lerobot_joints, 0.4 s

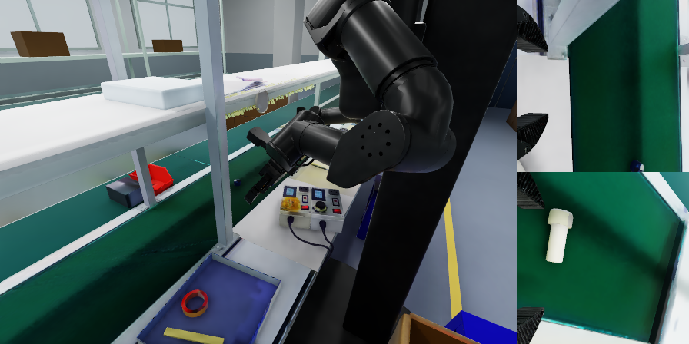R joints 4 -18 -6 -82 -59 13 -57, 377 -522 61, 28 -61 -74, -91 -42 1, 104. L joints 44 35 -9 -141 51 43 44, 220 202 151, 54 -2 -84, -3 -100 0, 71. Camera -151 784 595, 47 -76 -46, -85 -53 0
{"right_j1.pos": 3.8, "right_j2.pos": -18.0, "right_j3.pos": -5.6, "right_j4.pos": -82.0, "right_j5.pos": -58.9, "right_j6.pos": 12.8, "right_j7.pos": -56.6, "right_grip.pos": 99, "left_j1.pos": 43.6, "left_j2.pos": 35.3, "left_j3.pos": -9.3, "left_j4.pos": -141.1, "left_j5.pos": 50.7, "left_j6.pos": 42.9, "left_j7.pos": 44.1, "left_grip.pos": 67}

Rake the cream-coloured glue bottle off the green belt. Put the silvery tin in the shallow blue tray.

{"right_j1.pos": -8.3, "right_j2.pos": -18.3, "right_j3.pos": -4.4, "right_j4.pos": -66.0, "right_j5.pos": -57.0, "right_j6.pos": 11.9, "right_j7.pos": -51.7, "right_grip.pos": 100, "left_j1.pos": 19.5, "left_j2.pos": 28.4, "left_j3.pos": -27.9, "left_j4.pos": -125.3, "left_j5.pos": 39.6, "left_j6.pos": 44.1, "left_j7.pos": 36.5, "left_grip.pos": 66}
